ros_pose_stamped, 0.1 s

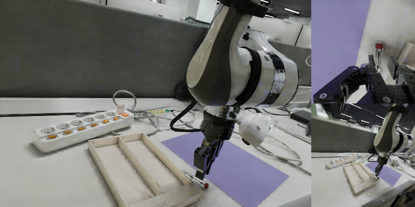R 378 -26 42, 0 -1 -100, -43 90 -1, 28. Camera 70 338 371, 80 -48 -35, -45 -88 18
pose: {position: {x: 0.3777, y: -0.0259, z: 0.0420}, orientation: {x: 0.219, y: -0.976, z: 0.006, w: 0.003}}
gripper: {position: 0.0276}

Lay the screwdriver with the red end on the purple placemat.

pose: {position: {x: 0.3829, y: -0.0265, z: 0.0264}, orientation: {x: 0.217, y: -0.976, z: 0.003, w: 0.001}}
gripper: {position: 0.0277}
